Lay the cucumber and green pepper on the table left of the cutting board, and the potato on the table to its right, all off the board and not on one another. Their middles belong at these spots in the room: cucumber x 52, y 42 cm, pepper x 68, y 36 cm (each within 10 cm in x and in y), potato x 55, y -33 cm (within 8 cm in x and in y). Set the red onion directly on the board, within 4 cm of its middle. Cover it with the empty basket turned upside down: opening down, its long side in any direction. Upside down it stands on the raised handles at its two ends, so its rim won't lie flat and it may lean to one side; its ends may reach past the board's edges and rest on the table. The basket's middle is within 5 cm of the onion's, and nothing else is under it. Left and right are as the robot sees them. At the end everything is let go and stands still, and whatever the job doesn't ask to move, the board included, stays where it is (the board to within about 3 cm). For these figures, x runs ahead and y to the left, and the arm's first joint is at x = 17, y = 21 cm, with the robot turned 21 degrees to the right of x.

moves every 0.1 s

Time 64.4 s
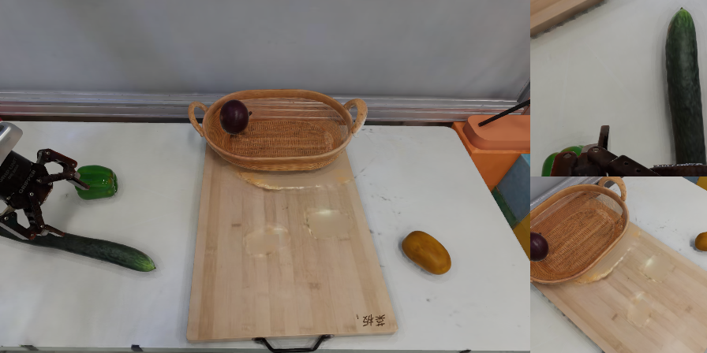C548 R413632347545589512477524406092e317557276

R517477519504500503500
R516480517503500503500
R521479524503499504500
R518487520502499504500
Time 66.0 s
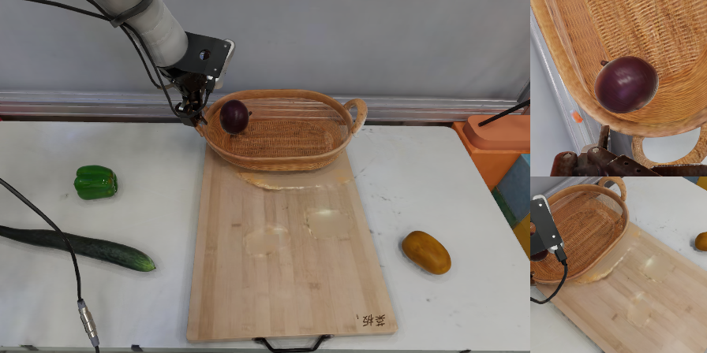C548 R469619412520587544472548417092e392508318

R526512526503500504500
R513507514
R504503504
hold
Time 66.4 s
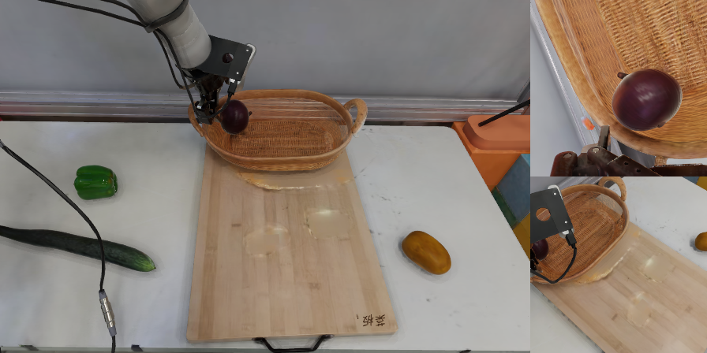C548 R475622418517587546470550419092e403510324

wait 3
R503511507
R507522513
R507533515
R507536516
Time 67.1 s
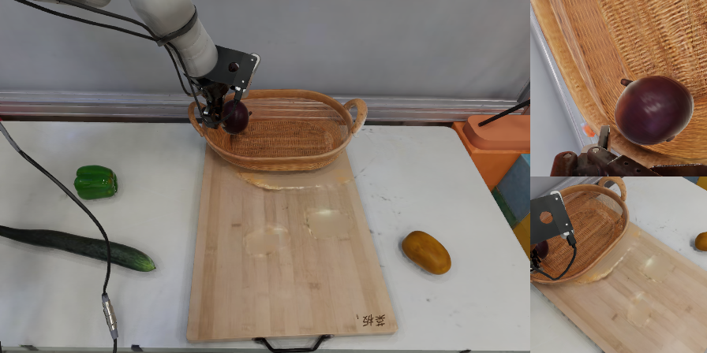C548 R477628423517587547470550419092e406513327

R506533515
R506530513
R505526512
R504525511
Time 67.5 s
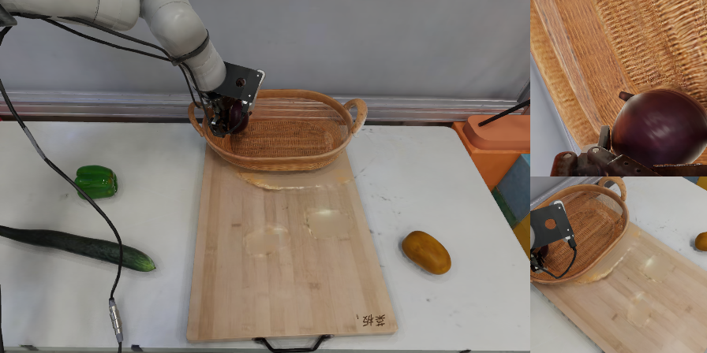C548 R480641429517587547470550419092e411519334

R502516507
R501509503
R500503501500500500460
R500501501500500500460
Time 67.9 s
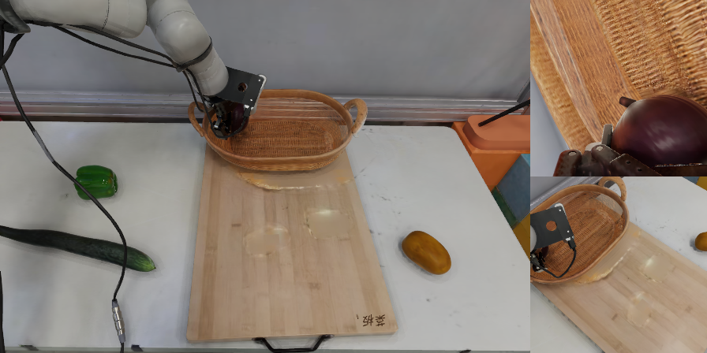C548 R481644431517587547470550419087e413521336

R499501500500499500460
R500502499500499500460
R500502499500500501460
R499502499500501501460
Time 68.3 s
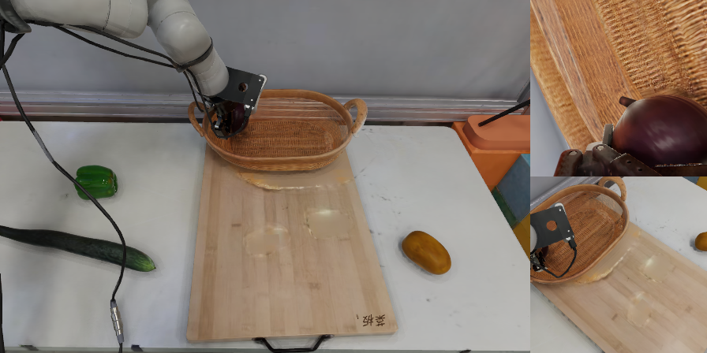C548 R481644431517586547470550419085e413521336

R499489499
R500476499
R501454502
R502441503
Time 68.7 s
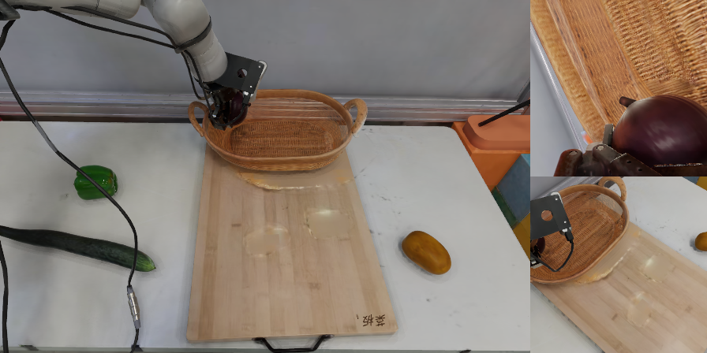C548 R480636430516587546469549418085e411519334

R502441503
R502447502
R501470501
R501488502
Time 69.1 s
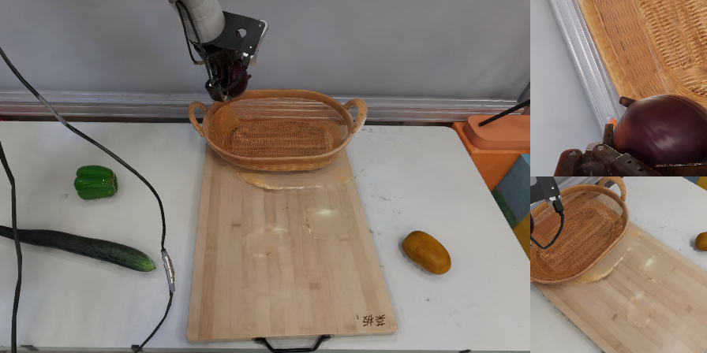C548 R480616431517587547470550419085e408514329

hold
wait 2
R504502488499503499490
R508504475500507500490
R513506459500513500490
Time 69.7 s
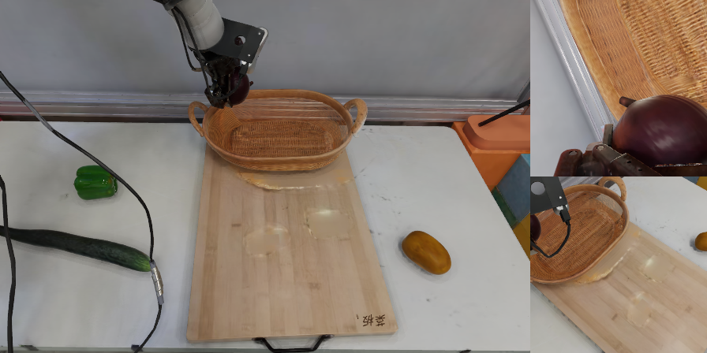C548 R482618426519587546466550420085e406514328

R517505448500516500490
R519505442500517499490
R521504440500519499490
R523503440500519500490
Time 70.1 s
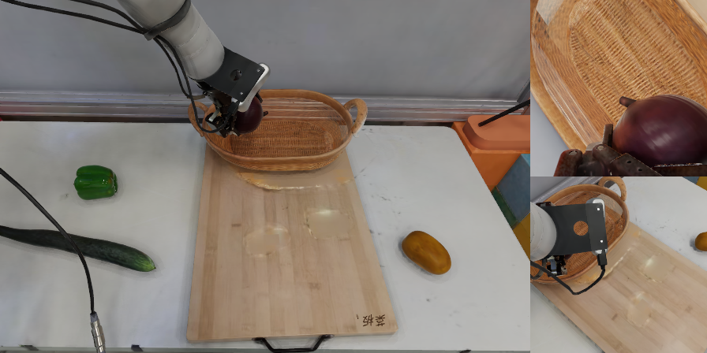C548 R491621400531587538445549433085e396511323

R524503441500518500490
R528504442500519500490
R530506444500519499490
R532519453500519499490
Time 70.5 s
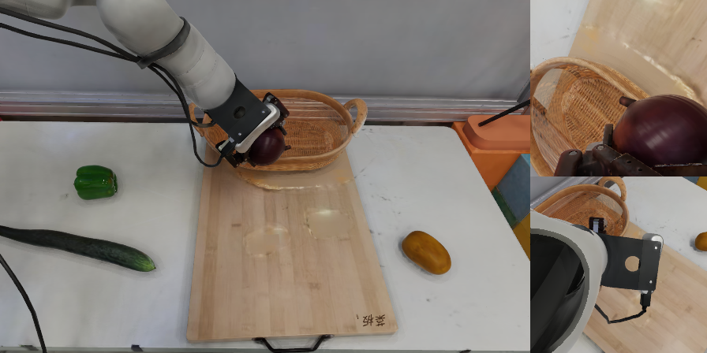C548 R503623378541586529429550451085e393512323

R533532460500519500490
R523545474499513501490
R514550485499507501490
R505544493499503501490
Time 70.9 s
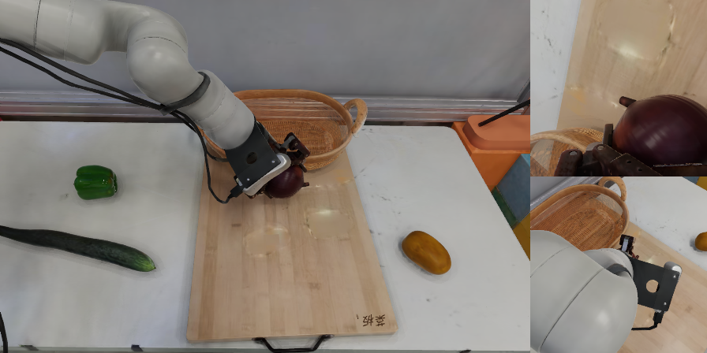C548 R512639369545586522422550463085e398517330

R501535495e512510512
R499519498e506507507
R499510498
R500503500500500500514
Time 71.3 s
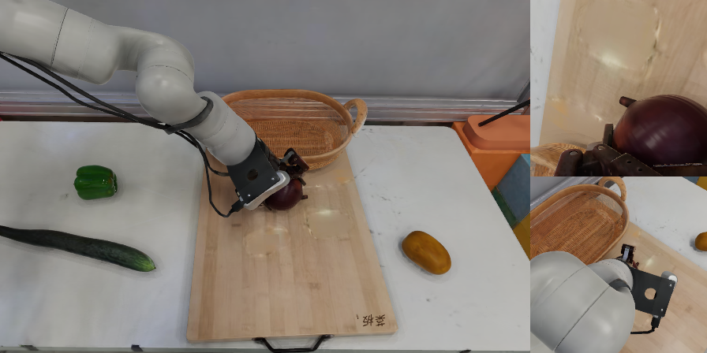C548 R512646369545587521421550463085e401519333

R500502500500500500508
R499502499500501500506
hold
hold
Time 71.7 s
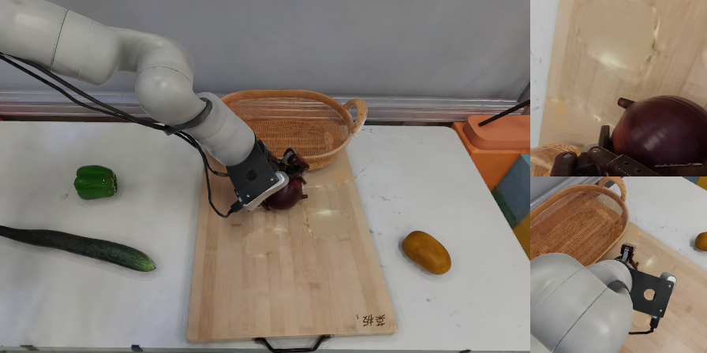C548 R512646369545587521421550464091e401519333

hold
hold
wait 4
R494487497
R487474494
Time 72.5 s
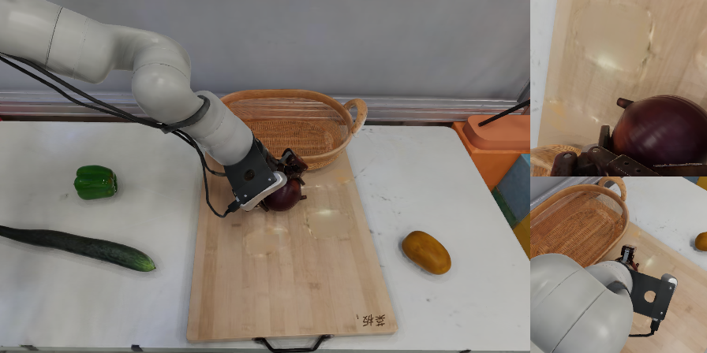C548 R510644367545587521421549464091e397519332

R477454493496497499500
R470443492493495498500
R471446498486490495460
R482464502487491494460
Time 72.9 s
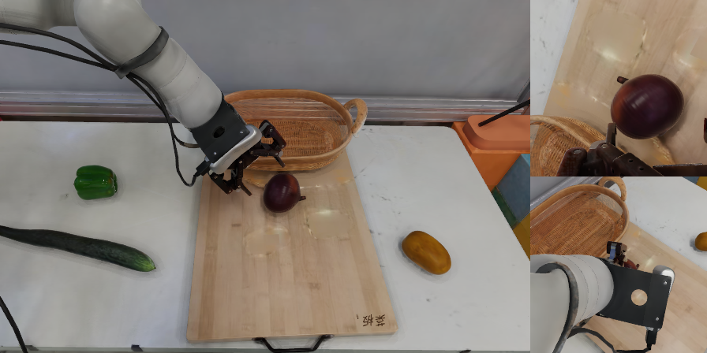C548 R499625364546588512426546451070e380521328

R480470505482489494464
R484479501485491496484
R481476508480487494494
R475475507472484492500
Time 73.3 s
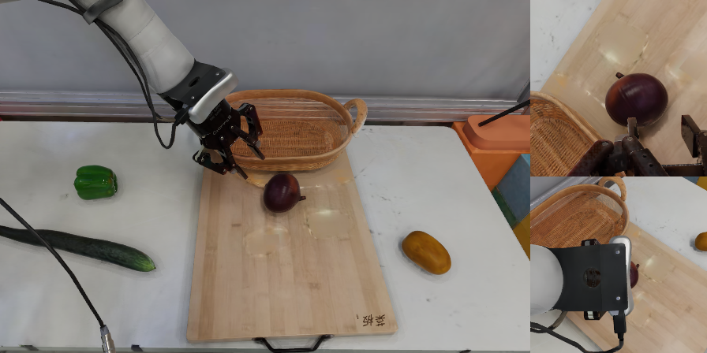C548 R492616363552585495438533429045e371528329

R470478517469481491500
R469485520468480492500
R468491523467480492500
R468494526468481492500
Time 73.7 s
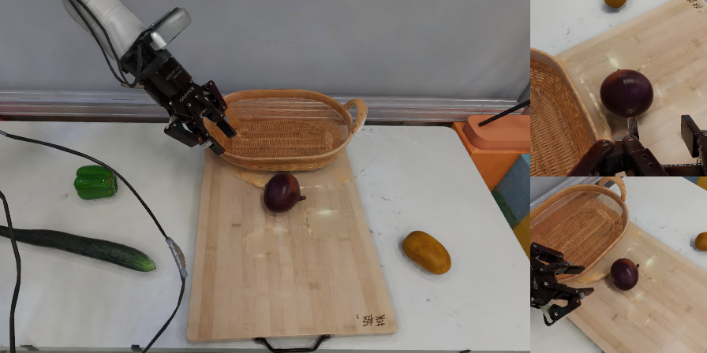C548 R480608370567570474464500407045e363542334

R467500529468481492500
R467503530468481492500
R467507531467481492500
R469510532467481492500
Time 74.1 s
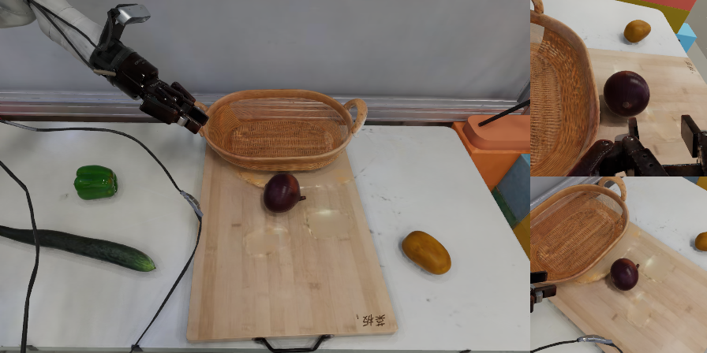C548 R467607381582546466486459410045e360557339

R471515532468481493500
R471517532468482493500
R472519532468482492500
R474522532468481493500
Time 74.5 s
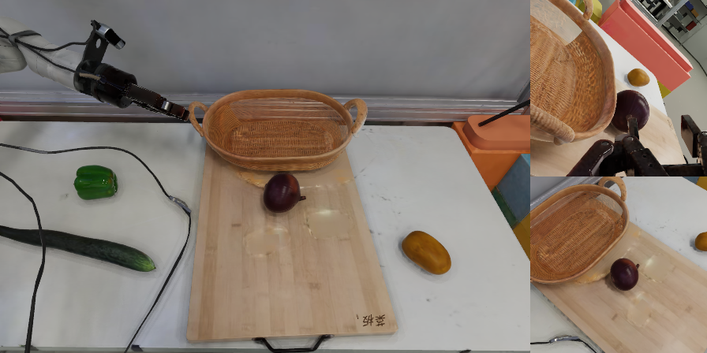C548 R457611394595520475500422437045e357573341

R475524531467481493500
R475523532468482492500
R476525531469482493500
R478525530469483493500
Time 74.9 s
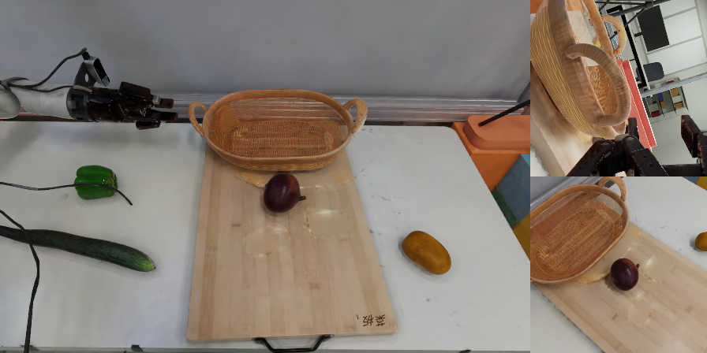C548 R448618408600501496500402479045e351586339

R483519522476487494500
R487517516482490496500
R494508508491495498500
R497504502
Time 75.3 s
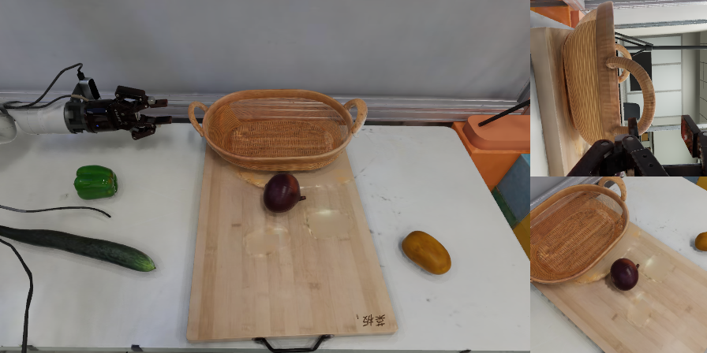C548 R443623413600496508496400500045e347590335

hold
hold
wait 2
R510499503
R520499505
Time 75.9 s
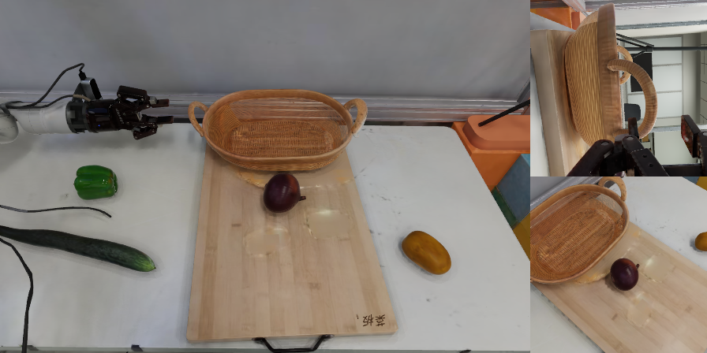C548 R445623414600497508497400500045e348590336

R530498505500502500500
R534497505
R530499504
R524499501
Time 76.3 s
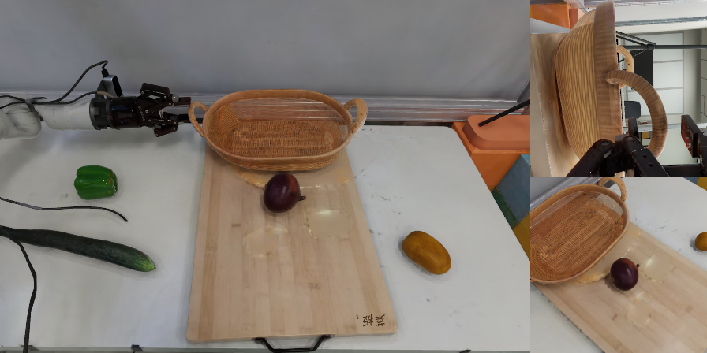C548 R457623416600497506497400500045e352589340

R514498500
R507498500
R502499500500500500460
R501499500500500500460
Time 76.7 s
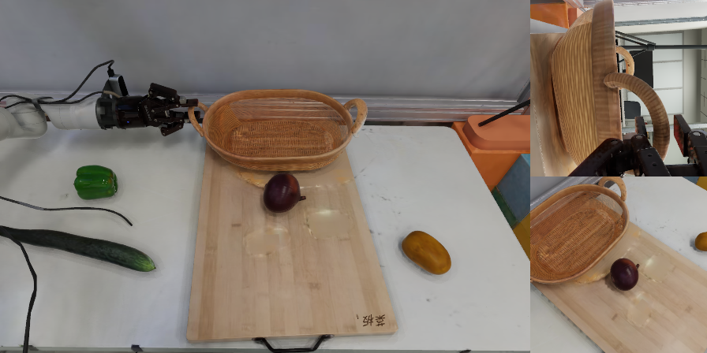C548 R460623416600497506497400500025e353589340

R501499500500500500469
R500499500500500500482
R500499500500500500481
R500499500500500500481
R500489500
R500480500501500500490
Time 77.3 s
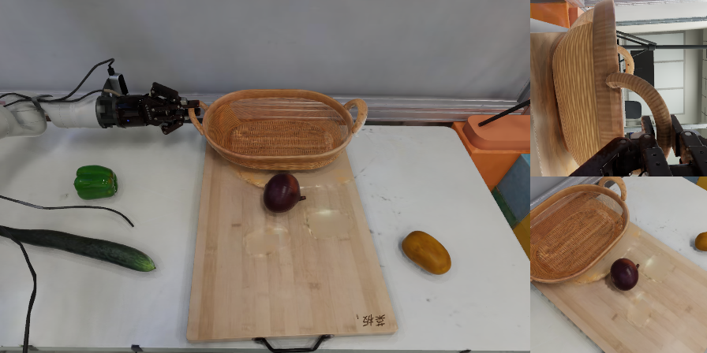C548 R460622416600497506497400501019e353588340

R500474494513500500490
R499473488523500500490
R498475486526500500490
R498482491518500499490
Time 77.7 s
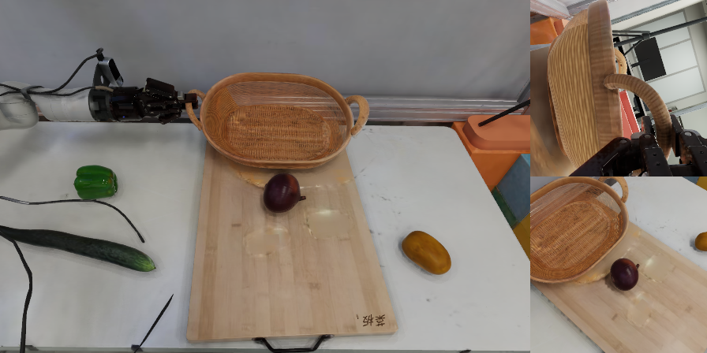C548 R460614411600497505499404471019e347584335

R499484490518500499490
R500489491515500500490
R499489490517501500490
R499492492515500500490
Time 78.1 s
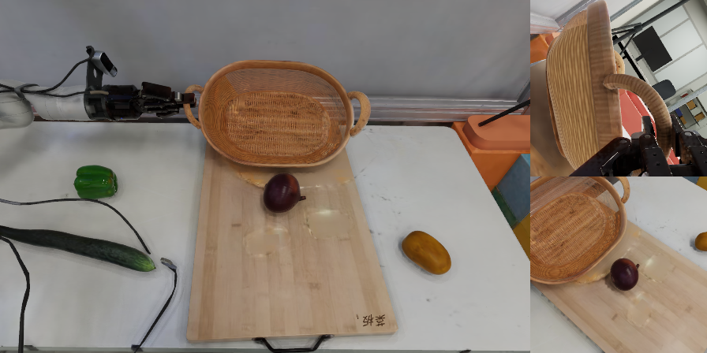C548 R460611407600498503500414449019e343584332

R499492490518500500490
R499493491516500499490
R499494491517500499490
R499497492515500500490
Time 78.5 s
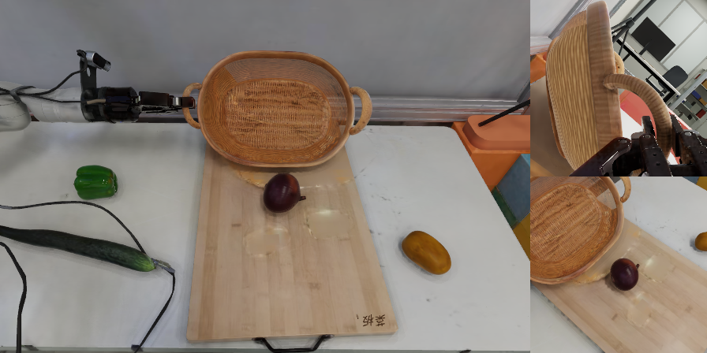C548 R460610403600498502500430429019e340585329

R499496489517501500490
R499497491515500500490
R499499490517500500490
R499499492515500500490
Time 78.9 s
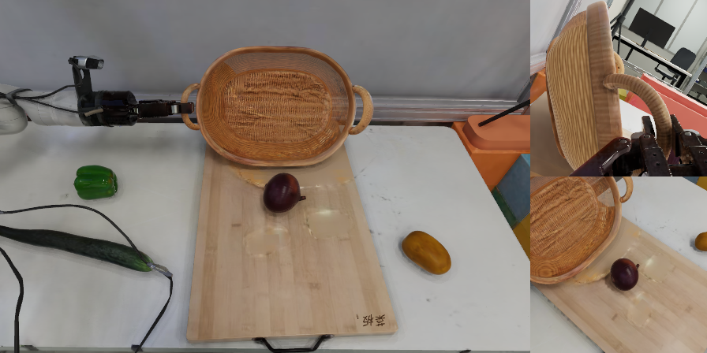C548 R460610399600498501500449414019e338586326

R499500490517500500490
R500500492515500500490
R499502490517500500490
R499502492515500500490
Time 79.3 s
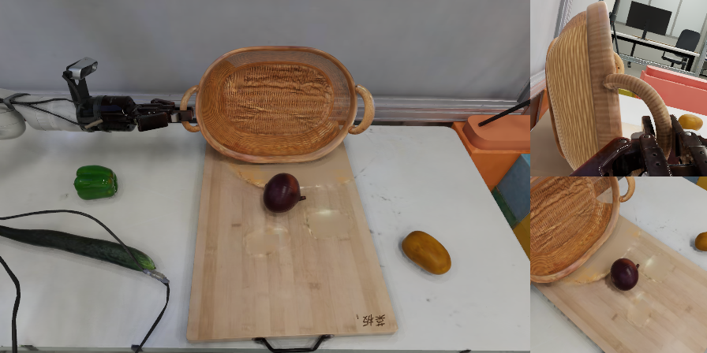C548 R460611396600499500500469405019e336587324

R499503490516500500490
R499503492514500500490
R499505491514500500490
R499507490518500501490
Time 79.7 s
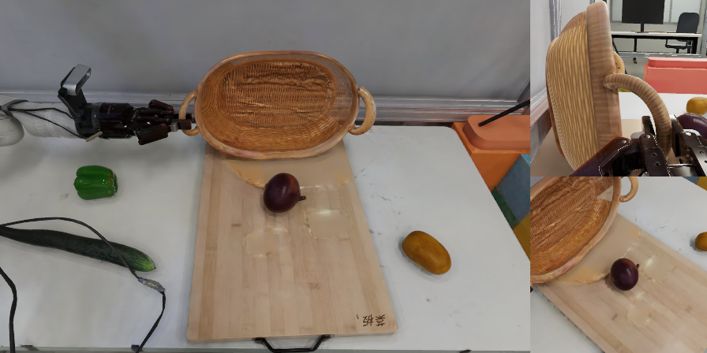C548 R460614392600500500500491400019e333589322

R499504494510500500490
hold
hold
hold
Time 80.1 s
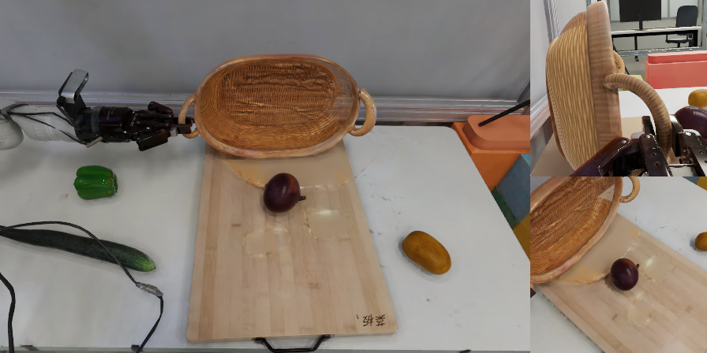C548 R460615390600500500500500400019e332590320

hold
R502501492507500501490
R503503484514501503490
R504507476520501504490
R505511472524501505490
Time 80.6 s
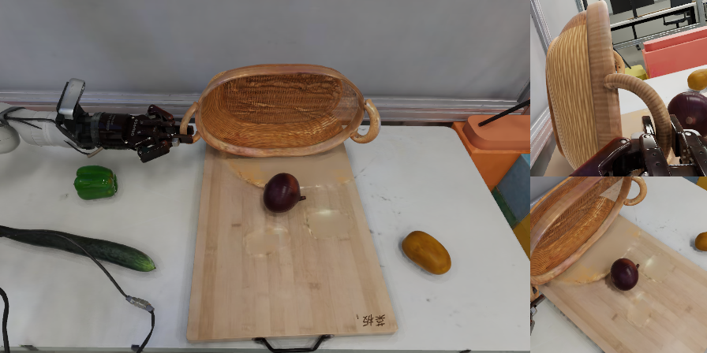C548 R462617384600505499498524403019e329590316

R505514470527501506490
R504516470529502506490
R502518473529505508490
R501519476528508510490
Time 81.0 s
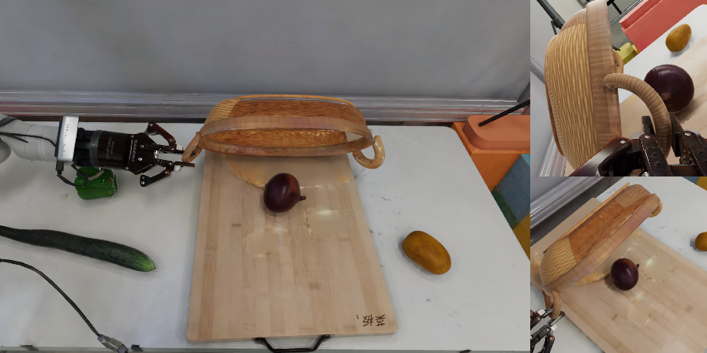C548 R463624373599517499489561422019e324591308

R501518482523508509490
R500518486518508508490
R498524489517507508490
R498528490518507507490
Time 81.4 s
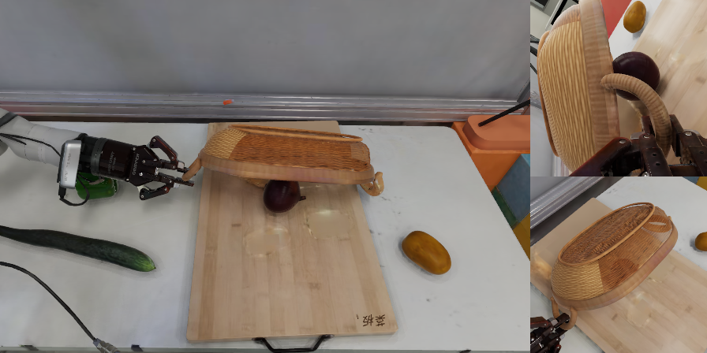C548 R463631368596528495475578442020e324591308

R497532492517507507490
R497534494516507507490
R498530495514505506490
R498526495511504505490
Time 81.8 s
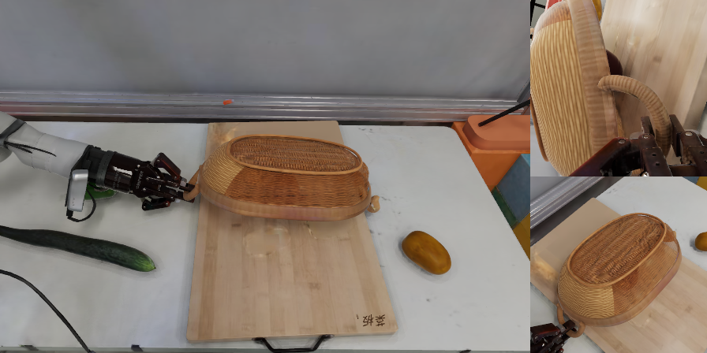C548 R462644367592538496462587468021e325591309

R498518496508503503490
R498513497505502503490
R498508497502501502490
R499504498
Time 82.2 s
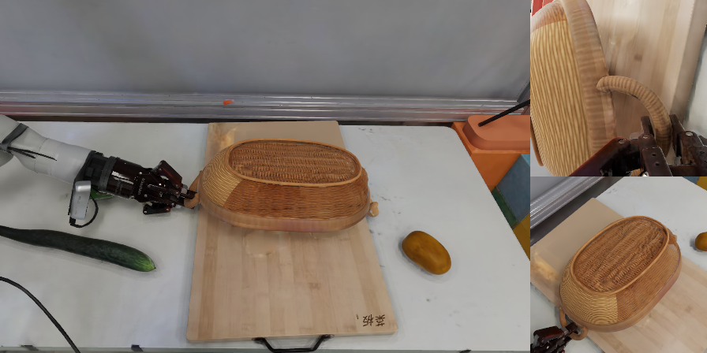C548 R461648366591541496459588475021e324591309

R499503498
R499503498
R499503498
R499503498
R499503499
R499502499
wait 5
R499501499500500500514
R500501500500500500511
R500500500500500500509
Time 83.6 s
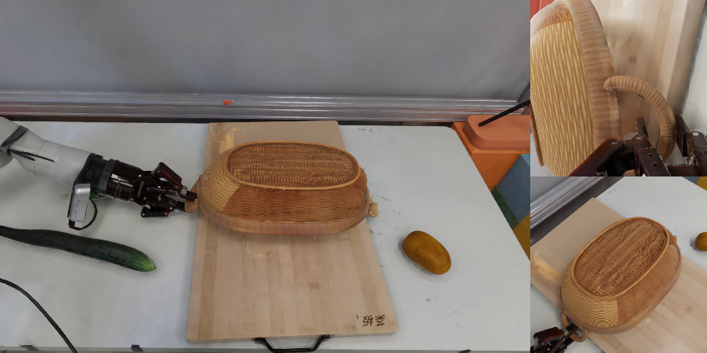C548 R461649365591542496459587475031e324592308

R501498501
R501497501
R502497502
R494497502
R487496502
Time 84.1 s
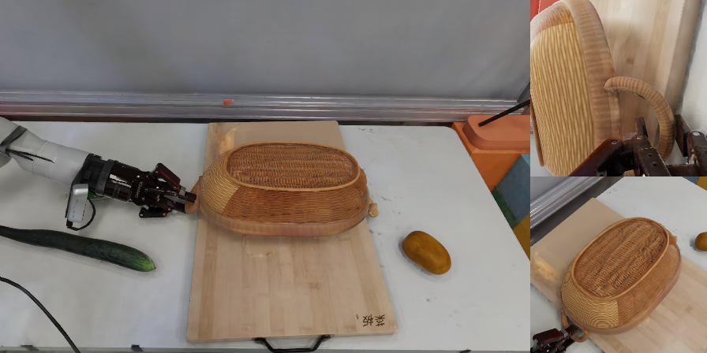C548 R459649365591542495458587475031e324592307

R482494504500499500529
R480493504501499500529
R480476504501499499519
R481460504
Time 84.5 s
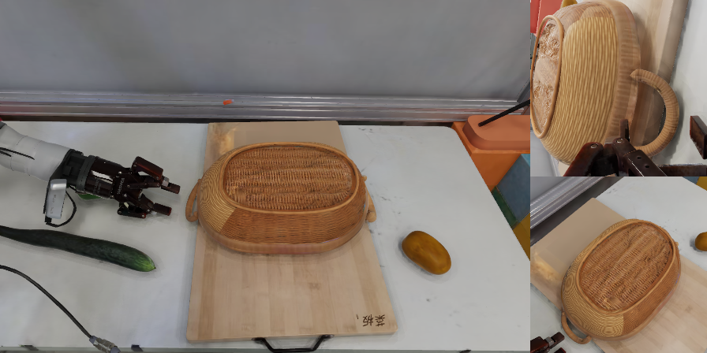C548 R451644365590542495458587474060e321592302

R482447506
R482443506
R483443506
R484445505
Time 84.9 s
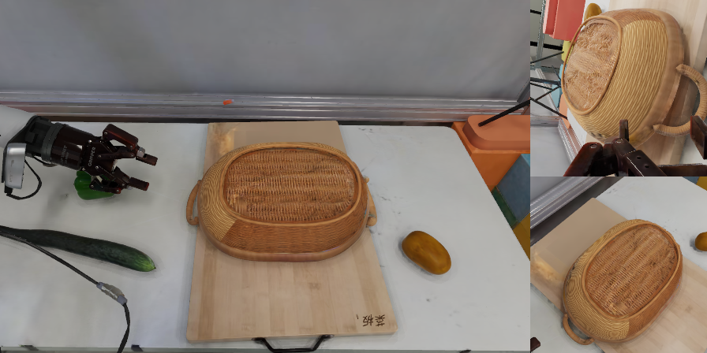C548 R444626366591542496458587473060e320592299

R488457504
R492467504
R496482503
R500491502
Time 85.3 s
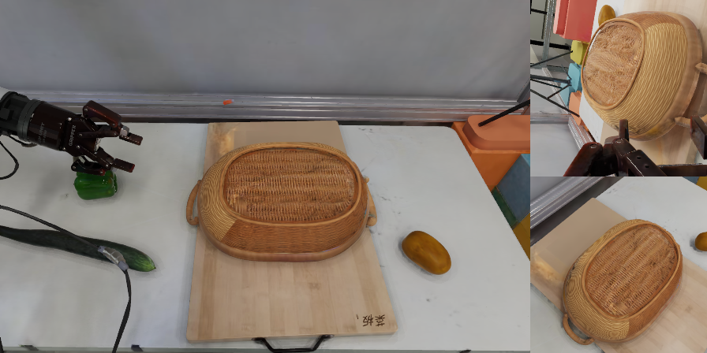C548 R440614367591542496459587474060e320592299

R501497501
R502497501
R502497501
R502497501
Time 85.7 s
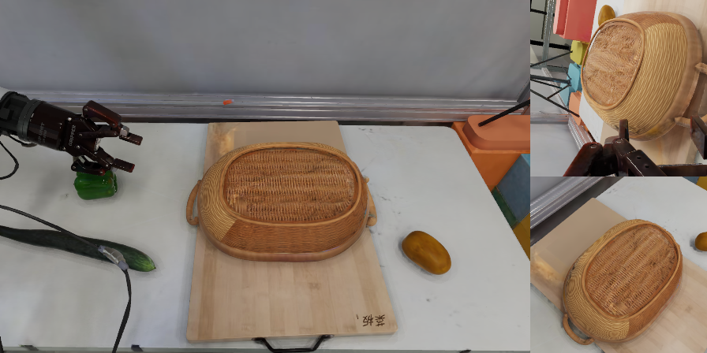C548 R440614366591542496459587474060e320592299

R501497501
R501497500
R501498500
R501498501
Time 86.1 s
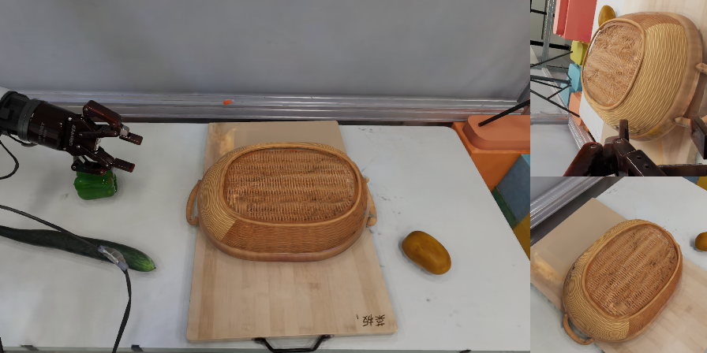C548 R440614366591542496459587475060e320592299

R501498501
R501498501
R501498501
R501498501
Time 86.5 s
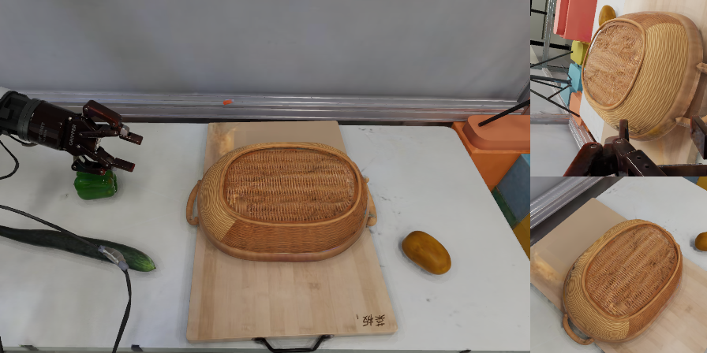C548 R440614367591542496459588475060e320592299

done
